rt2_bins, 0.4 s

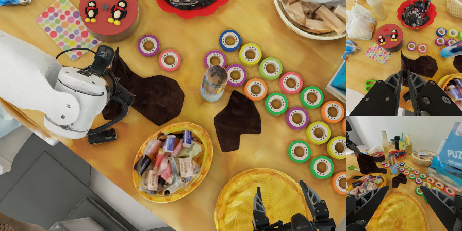R 372 -303 177, 59 59 -55, 71 -71 -1, 82. L 360 110 149, 37 12 -92, 22 -97 -4, 9. Camera 238 -145 1252, 13 9 -99, 58 -81 0

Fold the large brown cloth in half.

0 128 128 128 128 128 128 1 139 86 124 163 134 116 255
